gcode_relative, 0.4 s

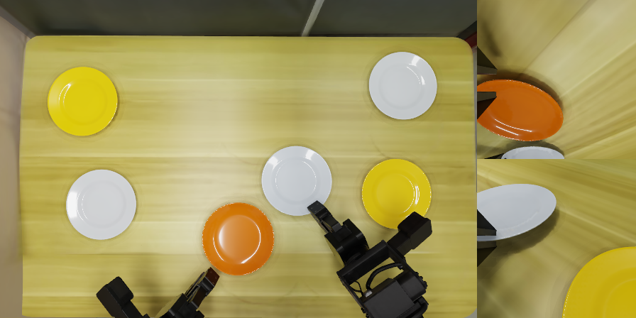R 220 -161 29, 53 37 -76, -62 -44 -65, 6. L 88 58 48, 44 -45 -77, 55 -55 63, 19. Camera 295 4 703, 4 -1 -100, 1 -100 1

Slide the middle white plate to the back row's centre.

T1 G91 G1 X0.5 Y1.1 Z-0.3 A0.0 B0.0 C0.0 S0.0
T2 G91 G1 X1.0 Y0.4 Z-0.9 A-0.1 B-0.1 C0.2 S19.8
